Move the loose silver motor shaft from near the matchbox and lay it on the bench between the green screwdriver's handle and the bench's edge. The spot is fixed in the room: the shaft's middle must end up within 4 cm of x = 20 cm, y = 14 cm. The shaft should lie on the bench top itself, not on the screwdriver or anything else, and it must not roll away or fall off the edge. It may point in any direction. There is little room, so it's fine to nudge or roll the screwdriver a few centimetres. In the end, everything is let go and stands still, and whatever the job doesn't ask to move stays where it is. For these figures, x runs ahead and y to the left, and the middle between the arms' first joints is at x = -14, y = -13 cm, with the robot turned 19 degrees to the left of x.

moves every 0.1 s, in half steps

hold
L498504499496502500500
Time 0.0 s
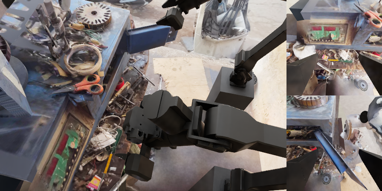C558 R513631414426564521527499596086 L483631300425564517523501597086

L497510497489506500500
L495516496486510499500
L491518495481514499500
L491522495477516499500
L491526495475518499500
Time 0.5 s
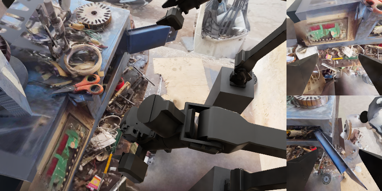C558 R513631414426564521527499596086 L482634299427567515532513594086

L490532492471520497500
L489536489468524498500
L489538489467528498500
L489540489465530497500
L489540489463530496500
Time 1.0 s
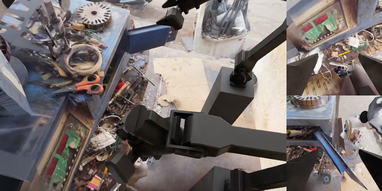C558 R513631414426564521527499596086 L480644296433573512554537575086

L490546487461534496500
L492546488461536496500
L493548484462536494500
L495548485462540494500
L495548485462540494500
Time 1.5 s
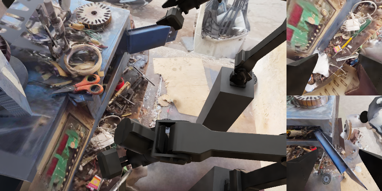C558 R513631414426564521527499596086 L478656293441580508576552539086

L497548486462540492500
L497546486464542493500
L499548485466542493500
L501546486467542491500
L501546486469540492500
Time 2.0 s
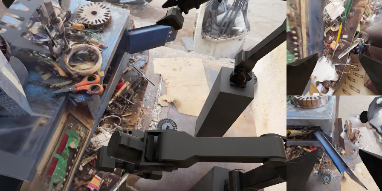C558 R513631414426564521527499596086 L478668289449586504586551493086

L501542486471540491500
L503542486473540492500
L505538487478536491500
L507536488479534492500
L506532490481532493500
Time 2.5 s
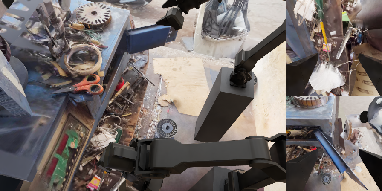C558 R513631414426564521527499596086 L480678286457590502581539457086

L505530491483530493500
L503524493485526494500
L503520493489522496500
L503516493491516496500
L504512495494512498500
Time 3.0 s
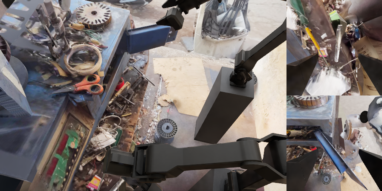C558 R513631414426564521527499596086 L481683284462592501572530438086

L503508497496508499500
hold
hold
hold
hold
hold
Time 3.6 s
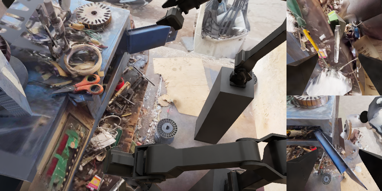C558 R513631414426564521527499596086 L481684284462593501571529436086

L496508500500500500460
L493516502500500500460
L490524503500500500460
L490524503500502500477
L491524501
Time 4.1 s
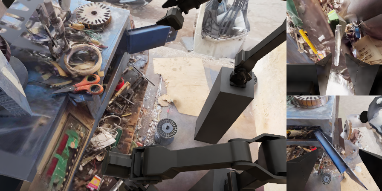C558 R513631414426564521527499596086 L480687284462593501571530436027

L489524500
L489524500
L491524501
L491522501
L491522501
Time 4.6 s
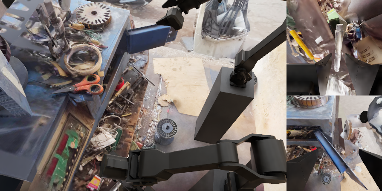C558 R513631414426564521527499596086 L477694285462593501571529436027

L491516501
L494514500
L494510498
L496508500
L498506499
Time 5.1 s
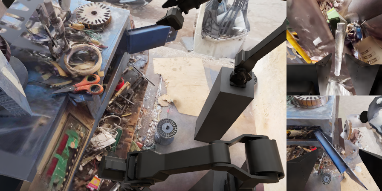C558 R513631414426564521527499596086 L476697285462593501571529436027

hold
L500500500500500500473
L501500498500500500473
L500500500500500500488
L502502501500500500489
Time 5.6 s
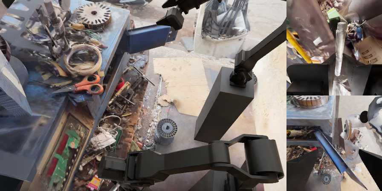C558 R513631414426564521527499596086 L476697285462593501570530435011

L501500498500500500489
L500500500500500500489
L501492503500492500490
L504484506500486500490
L502480511500474500490
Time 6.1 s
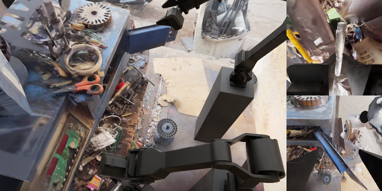C558 R513631414426564521527499596086 L477696286463593499575529440011

L496478516502464501490
L495478518502458501490
L497478518502458501490
L498476516500460500490
L497476514500460500490
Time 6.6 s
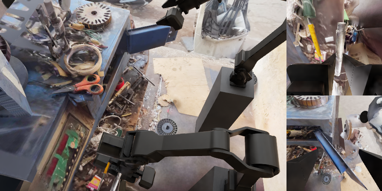C558 R513631414426564521527499596086 L476690290465593486590529469011

L497484507500476500490
L497492501500492500490
hold
hold
hold
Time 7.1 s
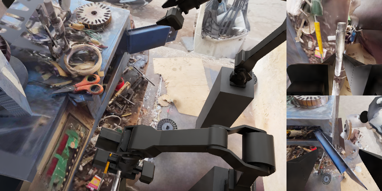C558 R513631414426564521527499596086 L476689290467593483593528475011

hold
L499500519
L506504569
L515506622502500501490
L526510648
L534508638
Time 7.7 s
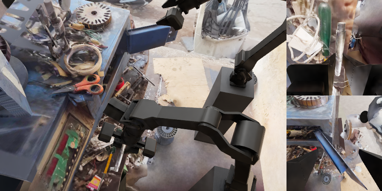C558 R513631414426564521527499596086 L478690310466593483592529475011

L528506594
L515504540
L502500507
hold
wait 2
L498508499
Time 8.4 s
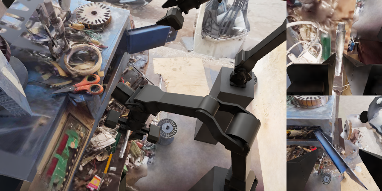C558 R513631414426564521527499596086 L481691322466592483592529475011

L498518499
L498522499
L498522499
L498518499
L498516499
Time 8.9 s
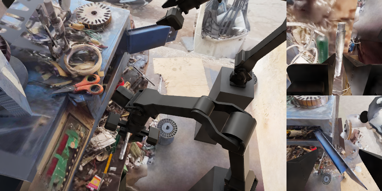C558 R513631414426564521527499596086 L481696322466592482592529475011

L498512499
L500510500
L500506500
L503504499
L502504501501500498514
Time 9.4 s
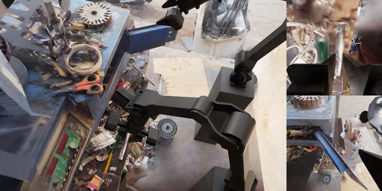C558 R513631414426564521527499596086 L481697322465592483592530475011

L503506499501500498514
L501504498500500500513
L503504499
L503504499
L504504500
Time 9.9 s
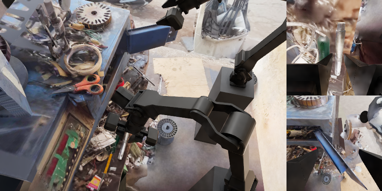C558 R513631414426564521527499596086 L480697322464592483592531475024

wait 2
L503496499
L505490498
L509482499
L507474498
L504470500
L504468500
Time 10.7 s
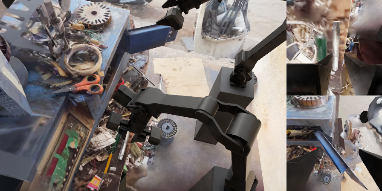C558 R513631414426564521527499596086 L483693321467593482592528475024

L504468500501498503508
L504468500501498503508
L506468500501500503515
L507470498502500501510
L504470500502500501512
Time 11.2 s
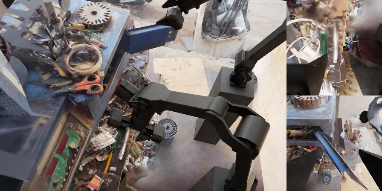C558 R513631414426564521527499596086 L485686321467593482593528475044

L504470500501500503505
L502480501
L499490502
L497496501
L496496499
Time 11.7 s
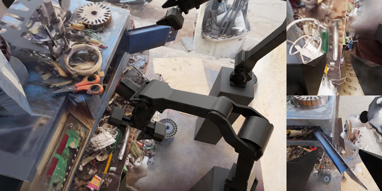C558 R513631414426564521527499596086 L486684321467593482593529475047

L498496499
hold
hold
hold
hold
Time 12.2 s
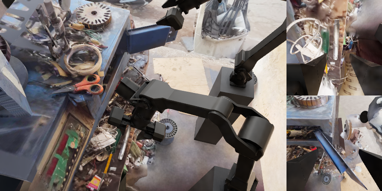C558 R513631414426564521527499596086 L485683321466592483592529476047

hold
hold
hold
hold
hold
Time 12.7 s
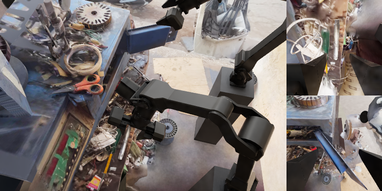C558 R513631414426564521527499596086 L485683321466592483592529476047

done
